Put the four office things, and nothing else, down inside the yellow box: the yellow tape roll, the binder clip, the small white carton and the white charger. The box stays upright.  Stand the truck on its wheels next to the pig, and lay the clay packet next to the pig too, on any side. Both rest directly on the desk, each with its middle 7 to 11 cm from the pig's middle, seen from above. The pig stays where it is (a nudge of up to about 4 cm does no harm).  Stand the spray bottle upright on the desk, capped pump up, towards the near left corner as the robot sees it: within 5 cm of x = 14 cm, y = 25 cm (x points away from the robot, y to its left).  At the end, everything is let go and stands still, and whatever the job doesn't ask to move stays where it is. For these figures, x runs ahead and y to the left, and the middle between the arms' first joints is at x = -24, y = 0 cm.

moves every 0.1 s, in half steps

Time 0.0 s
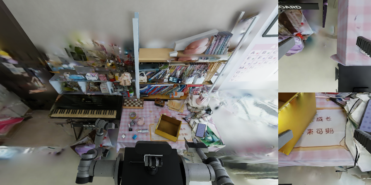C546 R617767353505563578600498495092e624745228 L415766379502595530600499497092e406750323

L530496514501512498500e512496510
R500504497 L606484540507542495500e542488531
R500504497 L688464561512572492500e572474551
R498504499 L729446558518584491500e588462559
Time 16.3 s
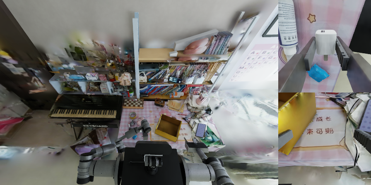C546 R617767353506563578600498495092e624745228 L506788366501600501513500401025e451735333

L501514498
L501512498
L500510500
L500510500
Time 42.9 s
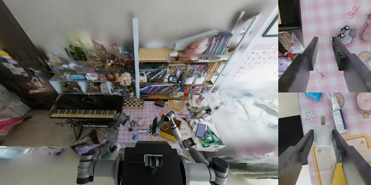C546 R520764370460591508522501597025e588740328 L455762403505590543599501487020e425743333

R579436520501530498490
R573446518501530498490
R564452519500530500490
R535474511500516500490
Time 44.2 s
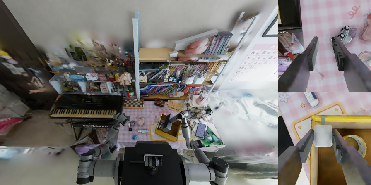C546 R552765382462591516542501591025e604742326 L455762403505590543599501487020e425743333

R670614535e617542433
R658596518500504497490e600528437
R604558505e561514457
R541522500e522506482
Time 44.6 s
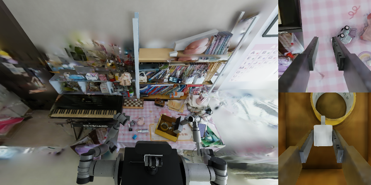C546 R579782385464592517544501590025e622748315 L455762403505590543599501487020e425743333

R507504501
hold
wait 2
R500510500
R500518500
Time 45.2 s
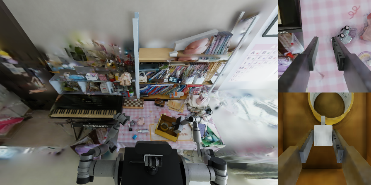C546 R580783386463591517544501590025e623748314 L455762403505590543599501487020e425743333

R500518500
R500516500
R500514500
R500512500
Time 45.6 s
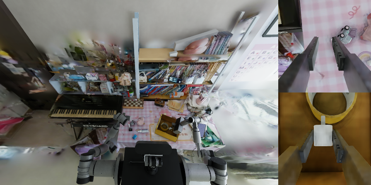C546 R580786386463591517544501590025e623749313 L455762403505590543599501487020e425743333

R500512500
R501512498
R501510498
R500508500
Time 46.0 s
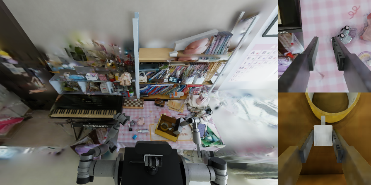C546 R580788386463591517544501590025e623750312 L455762403505590543599501487020e425743333

R500508500
R500508500
R500508500
R500506500
